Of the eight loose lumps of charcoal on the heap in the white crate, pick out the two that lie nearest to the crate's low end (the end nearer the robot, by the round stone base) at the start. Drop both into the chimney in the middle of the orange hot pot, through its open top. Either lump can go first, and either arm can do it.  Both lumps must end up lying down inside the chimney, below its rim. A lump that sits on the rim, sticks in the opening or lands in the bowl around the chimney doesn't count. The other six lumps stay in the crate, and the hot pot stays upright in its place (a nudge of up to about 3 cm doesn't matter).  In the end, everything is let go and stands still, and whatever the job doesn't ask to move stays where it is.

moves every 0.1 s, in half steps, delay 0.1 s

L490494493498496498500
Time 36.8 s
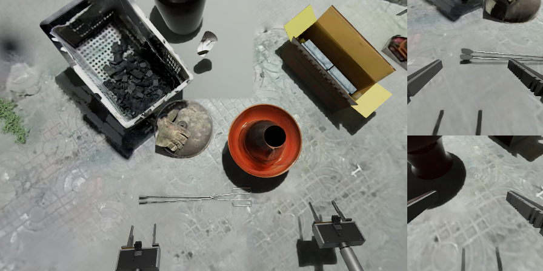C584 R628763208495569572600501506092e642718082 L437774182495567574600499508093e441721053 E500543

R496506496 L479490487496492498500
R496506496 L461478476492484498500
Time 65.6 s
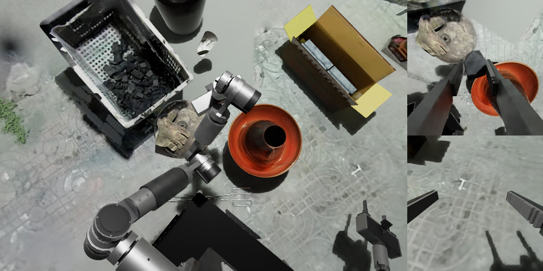C584 R685764201545569556577501437092e609718100 L516714301498600507588498548027e498688254 E500543

L614498443501516502490
L616496443501516502490
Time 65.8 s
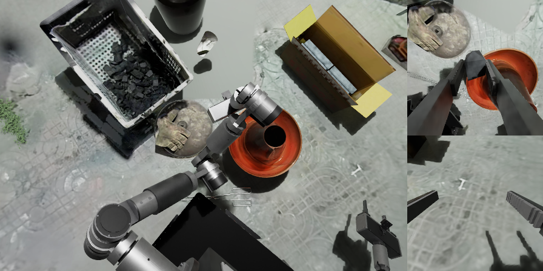C584 R685764201545569556577501437092e609718100 L528714295498600508590498543027e504686248 E500543

L615496445501514502490
L615496445500514500490
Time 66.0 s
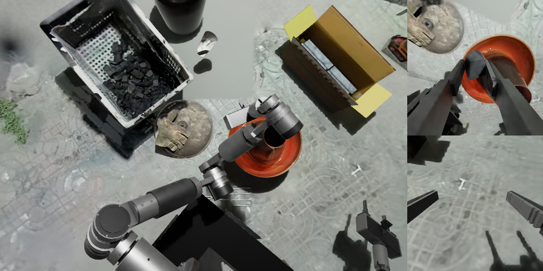C584 R685764201545569556577501437092e609718100 L541714289498600508593499538027e509682244 E500543

L603498449500514500490
L590500455501514502490
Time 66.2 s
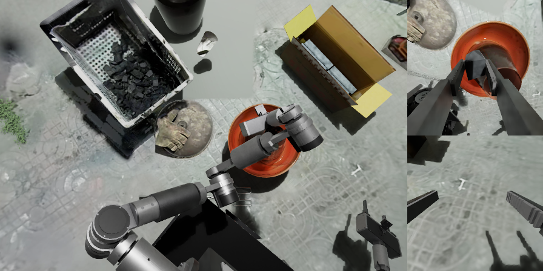C584 R685764201545569556577501437092e609718100 L553714283498600509594499533027e514678240 E500543

L566506467501510502490
L546512478501508502490
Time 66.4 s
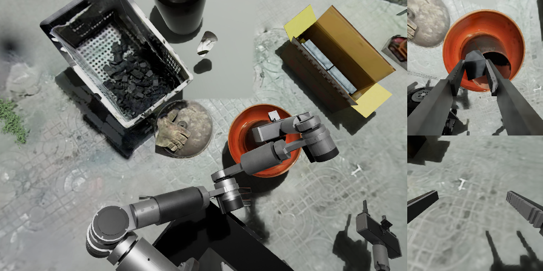C584 R685764201545569556577501437092e609718100 L562714279498600509596500529027e517675237 E500543

L534522485
L525530487
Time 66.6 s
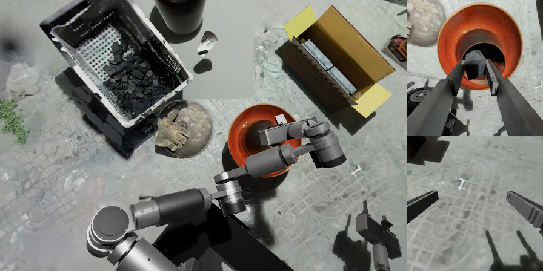C584 R685764201545569556577501437092e609718100 L566716277497599510596500526027e518673236 E500543

L515530493e490514510
L506528498e487518516
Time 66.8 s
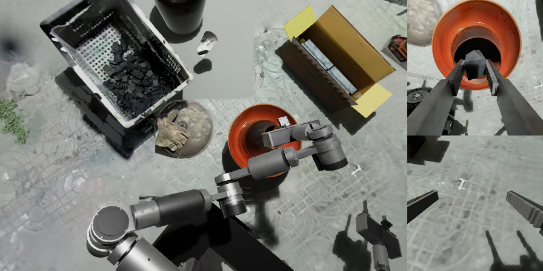C584 R685764201545569556577501437092e609718100 L569719275497599510597500526027e518673236 E500543

L500516500
L499504498
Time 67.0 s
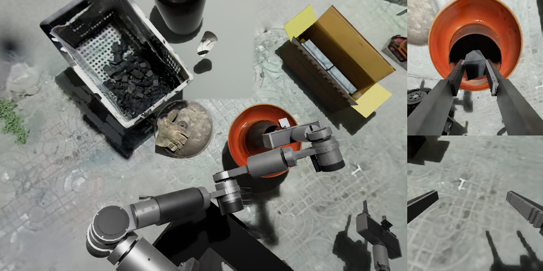C584 R685764201545569556577501436092e609718100 L570721275497599510597500526027e517674237 E500543

hold
hold
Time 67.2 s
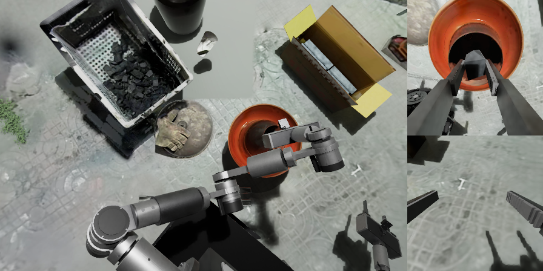C584 R685764201545569556577501436092e609718100 L569722275497599510597500526027e517675237 E500543

hold
L500500500500500500524
